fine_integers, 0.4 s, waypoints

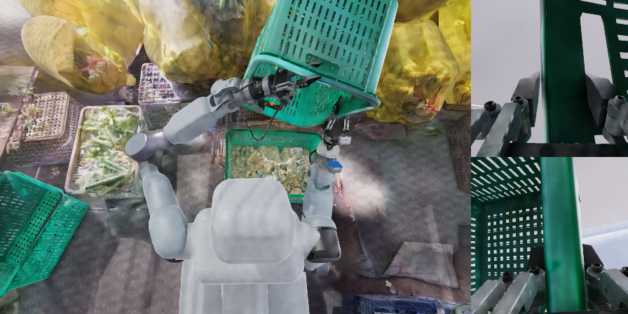R 437 -330 787, 65 -11 75, 1 -99 -15, 19. L 384 -176 991, -18 -77 62, 97 -22 1, 38. Camera -29 28 1497, 35 0 -94, -1 -100 -1
43686,-32954,78727,-10743,2138,-28825,1913,38440,-17601,99054,8113,6359,-16559,3828

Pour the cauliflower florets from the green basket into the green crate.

45563,-27853,78560,-11470,2410,-27730,0,41059,-13976,100314,7722,7386,-16177,0
